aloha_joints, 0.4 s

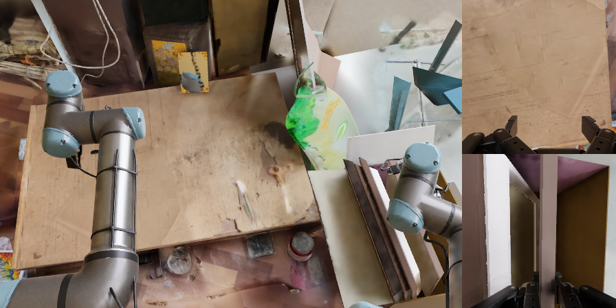R joints 53 -89 114 -122 -106 -217, 433 -507 188, -7 -29 -95, 0 -96 29, 21. L joints 87 -54 56 -93 -80 -82, 756 400 236, 2 18 -98, -98 18 1, 87. Camera 69 74 1231, 52 -9 -85, -17 -99 0
[1.520, -0.937, 0.981, -1.630, -1.394, -1.432, 1.00, 0.931, -1.547, 1.982, -2.125, -1.851, -3.785, 0.24]

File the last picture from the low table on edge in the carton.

[1.520, -0.937, 0.981, -1.630, -1.394, -1.432, 1.00, 0.931, -1.542, 1.992, -2.140, -1.851, -3.785, 0.00]
